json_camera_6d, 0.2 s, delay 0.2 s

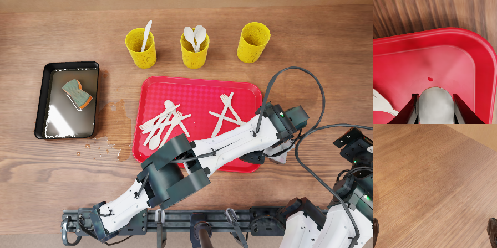R 469 44 637, 58 -47 67, 74 64 -20, 95. L 179 80 749, -3 31 95, -23 92 -31, 30. Camera 790, -1 -29 -96
{"right": {"position": [0.469, 0.044, 0.637], "rotation": [0.336, -0.612, -0.716, 0.744, 0.639, -0.196], "gripper": 0.095}, "left": {"position": [0.179, 0.080, 0.749], "rotation": [0.972, 0.230, -0.042, -0.231, 0.921, -0.313], "gripper": 0.030}}

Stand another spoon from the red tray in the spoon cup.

{"right": {"position": [0.469, 0.044, 0.637], "rotation": [0.336, -0.612, -0.716, 0.743, 0.640, -0.198], "gripper": 0.095}, "left": {"position": [0.183, 0.082, 0.734], "rotation": [0.975, 0.215, -0.060, -0.223, 0.928, -0.297], "gripper": 0.000}}
